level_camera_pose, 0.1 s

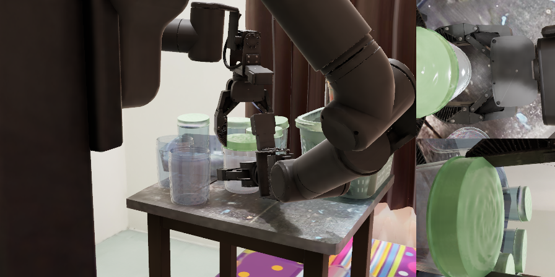R 76 364 1209, -30 26 92, 95 0 31, 82. L 82 298 1189, -1 100 0, -97 -1 -25, 89. Camera 405, 0 23 97, 100 0 0
R519591552470526592595500531082 L520574547499600500403499475089

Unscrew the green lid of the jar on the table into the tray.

R519591552470526592595500531062 L520574547499600500413500452070
